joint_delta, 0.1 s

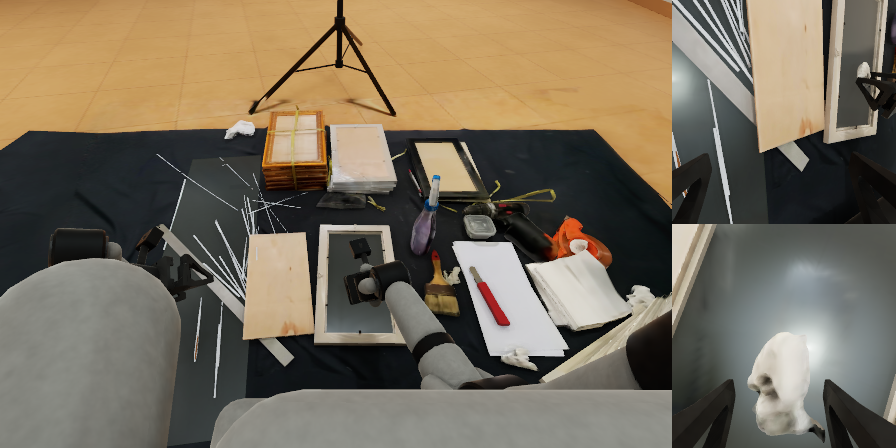R joints 6 -11 -14 -76 -15 45 -3, 542 -13 29, 50 17 -85, 32 -95 0, 55. L joints 8 29 27 -106 3 85 -68, 450 343 164, 38 -56 -74, 5 -79 62, 89. Torso joints 14. Base. Camera 64 60 744, 70 -1 -71, 0 -100 1

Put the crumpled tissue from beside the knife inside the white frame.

R506509485431510550500535 L500500500500500500500501 B500500500
